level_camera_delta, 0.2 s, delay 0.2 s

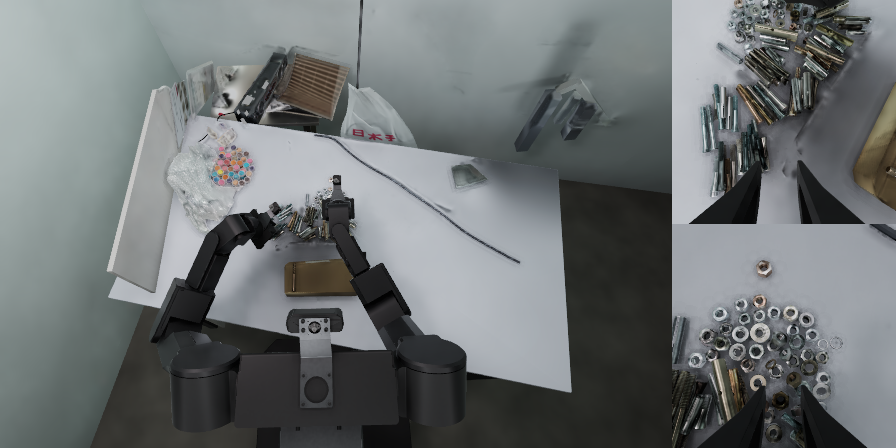R -13 1090 556, -2 82 57, 100 0 3, 25. L -206 1022 442, 45 82 36, 56 5 -83, 25. Camera 1144, -2 91 41, 100 2 0

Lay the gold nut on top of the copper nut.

R498513496502500500499 L477512573499573530499
